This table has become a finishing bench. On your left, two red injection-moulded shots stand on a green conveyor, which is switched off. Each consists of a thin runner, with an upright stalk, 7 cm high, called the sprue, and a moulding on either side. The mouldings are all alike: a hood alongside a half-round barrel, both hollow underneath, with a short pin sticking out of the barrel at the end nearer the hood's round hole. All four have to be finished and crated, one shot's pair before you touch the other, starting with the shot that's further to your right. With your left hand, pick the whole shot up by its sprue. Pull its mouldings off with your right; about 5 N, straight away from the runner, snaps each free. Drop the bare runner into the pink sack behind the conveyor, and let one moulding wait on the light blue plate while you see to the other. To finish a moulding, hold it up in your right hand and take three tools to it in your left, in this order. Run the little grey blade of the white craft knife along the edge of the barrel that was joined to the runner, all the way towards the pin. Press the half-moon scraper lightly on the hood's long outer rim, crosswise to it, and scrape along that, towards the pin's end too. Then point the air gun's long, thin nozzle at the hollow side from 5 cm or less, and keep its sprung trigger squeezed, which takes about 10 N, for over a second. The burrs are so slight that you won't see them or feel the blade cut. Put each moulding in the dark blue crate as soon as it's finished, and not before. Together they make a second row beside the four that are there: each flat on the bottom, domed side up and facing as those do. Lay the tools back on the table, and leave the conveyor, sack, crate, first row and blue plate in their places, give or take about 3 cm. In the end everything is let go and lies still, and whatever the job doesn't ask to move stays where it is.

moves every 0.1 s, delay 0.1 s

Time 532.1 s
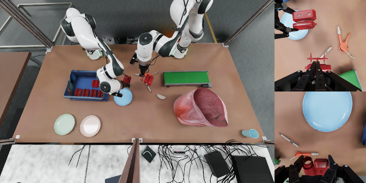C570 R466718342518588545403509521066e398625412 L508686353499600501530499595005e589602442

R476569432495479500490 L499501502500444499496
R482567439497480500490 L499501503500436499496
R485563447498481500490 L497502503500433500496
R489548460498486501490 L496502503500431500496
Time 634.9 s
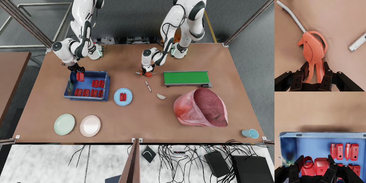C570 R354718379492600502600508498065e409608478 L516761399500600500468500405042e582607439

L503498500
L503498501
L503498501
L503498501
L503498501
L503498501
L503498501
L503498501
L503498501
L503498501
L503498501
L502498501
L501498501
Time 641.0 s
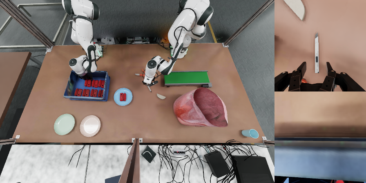C570 R354761379492600503600508498065e404608439 L525748361500600500410500457054e590609428

R503498499 L501499502
R502499501 L501499502
R500500503 L501499502
R498500504 L501499502
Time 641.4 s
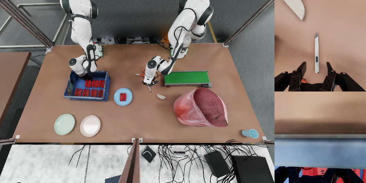C570 R356760378494600501600506497065e402607439 L525748361500600500410500457054e590609428

R497500504 L501499502
R497500503 L501499502
R498500502 L501499501
hold
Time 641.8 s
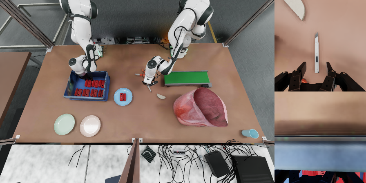C570 R356761379494600502600506497065e402607439 L525748361500600500410500457054e590609428

hold
hold
hold
hold
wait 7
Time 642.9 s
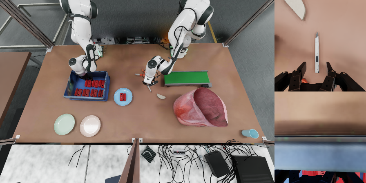C570 R356760379494600501600506497065e402607439 L525747361500600500410500457054e591608428

hold
hold
R499500500501500501514
R499500500501499501508
R499500500501499501508
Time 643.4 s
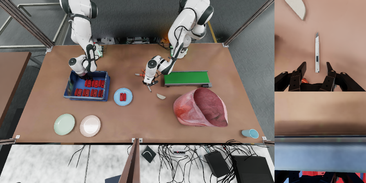C570 R356760379494600501600506497069e402607440 L525747361500600500410500457054e591608428

hold
R498501501
R498501501
R498501501
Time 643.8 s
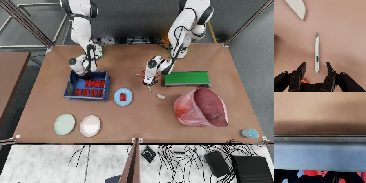C570 R356760379494600502600506497073e402607440 L525747361500600500410500457054e591608428

R498501501
hold
hold
hold
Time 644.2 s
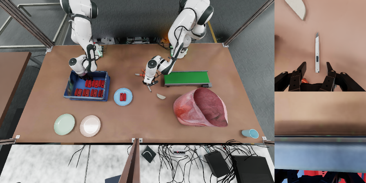C570 R355760379493600502600507497073e402607440 L525747361500600500410500457054e591608428

hold
R501498499
R501496499
R501487497
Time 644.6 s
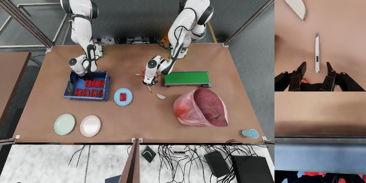C570 R355760379493600503600507497073e403607441 L525747361500600500410500457054e591608428

R502479496
R503464496
R504452497
R505441497e521501564
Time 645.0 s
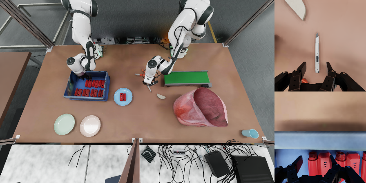C570 R354751377493600503600507497073e403605449 L525747361500600500410500457054e591608428

R504434498e531512567
R502434498499491501500
R501435496499482503500
R507444496499465502507
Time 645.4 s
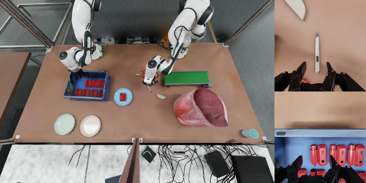C570 R356734376495600502600505500073e406605464 L525747361500600500410500457054e591608428

R512453498500452500507
R518464498502441498507
R524471499503435496500
R529476497503432496500
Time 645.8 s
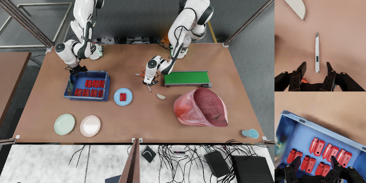C570 R361717374492600499584507554080e407607480 L525747361500600500410500457054e591608428

R533480497504430495500
R537484497504430495500
R539488496505429495500
R539493496505433495500e457476497
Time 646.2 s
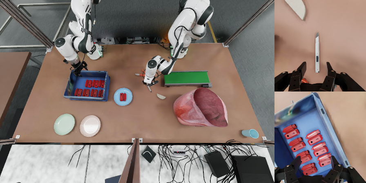C570 R369709373494600496536506593080e401605487 L525747361500600500410500457054e591608428

R538498496506437494500e455475489
R531504496506451494500
R524508497506463494500
R514511497505477494500
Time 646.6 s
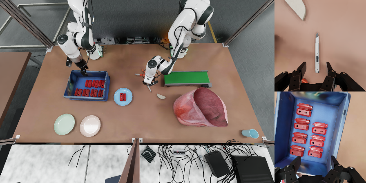C570 R380705372496600496475503597080e393602491 L525747361500600500410500457054e591608428

R508511497505487495500
R504511497504492496500
R503510497504495496500
R503510497504495496500
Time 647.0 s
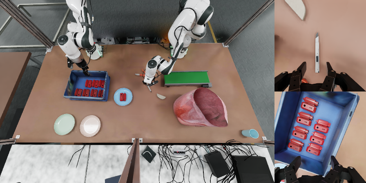C570 R381705372497600497467502594080e391600489 L525747361500600500410500457054e591608428

R503510497504496496500
R502509497503497496500
R501508498503498497500
R500505498
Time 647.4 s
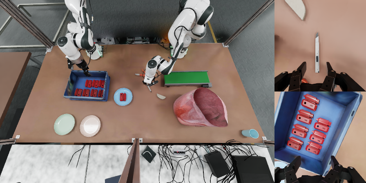C570 R382707372500600499464501593080e389599487 L525747361500600500410500457054e591608428

R500503498
R499500498
R498499499
R497499499
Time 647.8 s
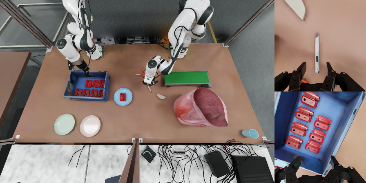C570 R382708372502600501463499593080e388598484 L525747361500600500410500457054e591608428

R497499500
R497499500
R498500501
hold
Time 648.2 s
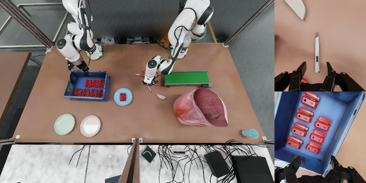C570 R382708371502600501463500593080e388598484 L525747361500600500410500457054e591608428

hold
R499499502
R498499502
R498499502
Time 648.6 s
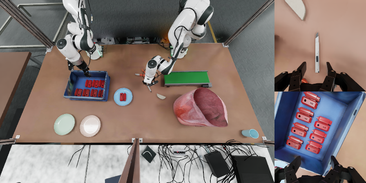C570 R382708371501600501463500593080e388598484 L525747361500600500410500457054e591608428

R498499502
R499500502
R499501502
R500501502
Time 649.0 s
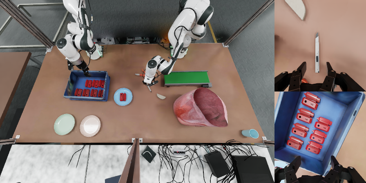C570 R382707371501600500463500593080e388598485 L525747361500600500410500457054e591608428

hold
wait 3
R504499498500499499500e498499499
R514495491499495497500e491495493
R528490481499488495500e481490484
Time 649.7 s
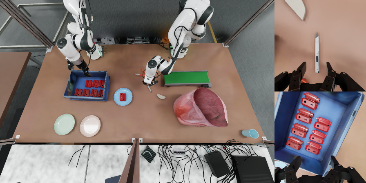C570 R381708371500600500463500593080e388598485 L525747361500600500410500457054e591608428

R546484468498481492500e468484470
R563481455498475489500e456478451
R574484444499470487500e446476428
R581491435501467486500e444478405
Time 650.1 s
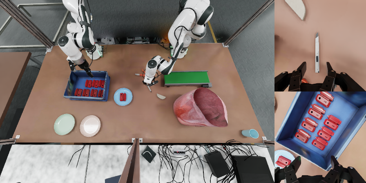C570 R392701365504600495446506584080e384596482 L525747361500600500410500457054e591608428

R583503428502465486500e448486386
R583519422503465487500e459499371
R582536420503465489500e475514364
R580555422503466493500e493530364
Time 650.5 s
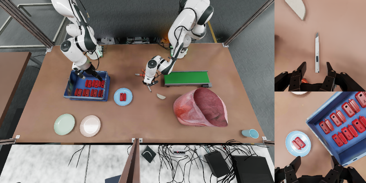C570 R418697345518598496418517555080e372593457 L525747361500600500410500457054e591608428

R577572427502468497500e511544370
R574584434500469500500e525556382
R569593443499471503500e536564397
R562597453499473505500e544568413
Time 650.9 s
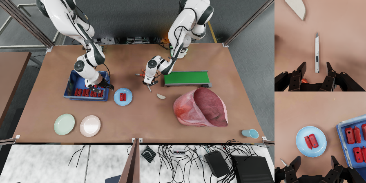C570 R440714328520598500405519525080e374602427 L525747361500600500410500457054e591608428

R553595462498476507500e546568430
R543587470498479507500e544564445
R533574477498483507500e538556460
R521557483498488506500e529543472
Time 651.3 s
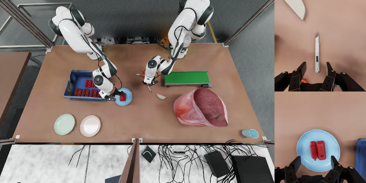C570 R455735321515599502401515501080e384616411 L525747361500600500410500457054e591608428

R510540487499493504500e519530482
R503528491500497503500
R498522493500498503500
R498521496
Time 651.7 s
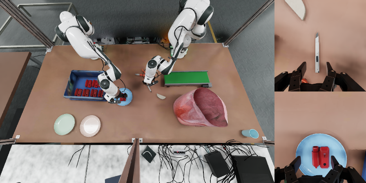C570 R458740318514599501401514496080e388622407 L525747361500600500410500457054e591608428

R498523499501499503500
R499524500501500503500
R499522500
R500517498
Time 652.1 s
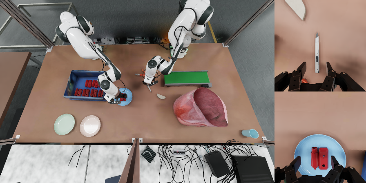C570 R457743318512599501401512495080e389623407 L525747361500600500410500457054e591608428

R501509497
R501502497
R501497498
R500496500
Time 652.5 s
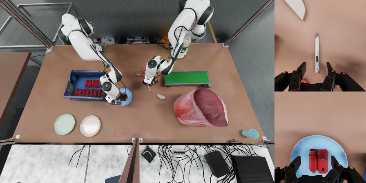C570 R457746317511599502401511495080e390625405 L525747361500600500410500457054e591608428

R499497501
R499498502
R499498503
R499498503
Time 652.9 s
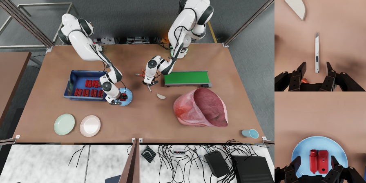C570 R457746317511599501401511496080e390625405 L525747361500600500410500457054e591608428

R499498503
R499498503
R498498503
R498498503
R498499503
R498499503
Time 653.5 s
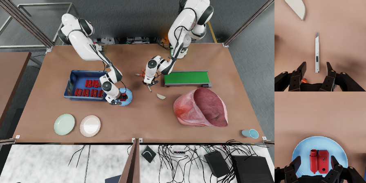C570 R458745317511599501401511496080e390625406 L525747361500600500410500457054e591608428

R498500503
hold
hold
hold
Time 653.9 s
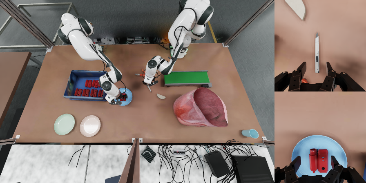C570 R457745318511599501401511496080e390625406 L525747361500600500410500457054e591608428

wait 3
R500503499 L500503501
R500506499 L500506501
R500515499 L500516502
R500523499 L500524503
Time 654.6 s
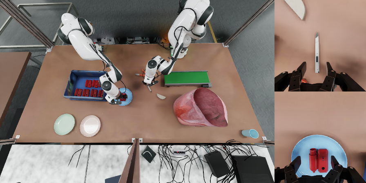C570 R457746318511599501401511496080e390625406 L525748361500600500410500457054e590609427

R501533498501499500500 L500531503
R502539496 L501535504
R502539495 L501530503
R503535493 L501524502
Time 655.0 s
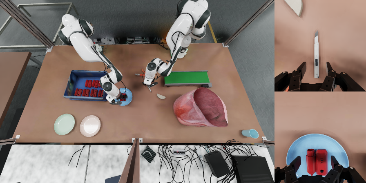C570 R456752319511599502401511496080e390627405 L525757362499600500410500457054e588612425

R504526492 L500514501
R504519491 L500507499
R505513490 L499502499
R505509490 L500500499
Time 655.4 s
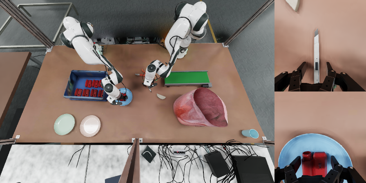C570 R456759320510599502401511496080e391630403 L525762362499600501410500457054e586615422

R505508490
R505508490
R505508490
R505508490
R504507491
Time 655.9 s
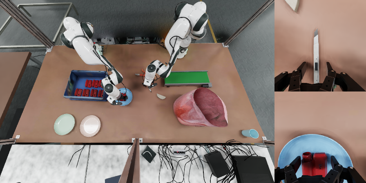C570 R456760319511599502401511496080e392631402 L525762362499600501410500457054e586615422

R503505493
R502502496
hold
R500498501
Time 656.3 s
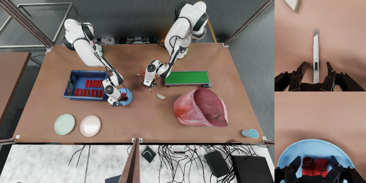C570 R457762317511599502401511495080e392634401 L525762362500600500410500457054e586615422

R499497503
R499498504
R498498504
R498498503
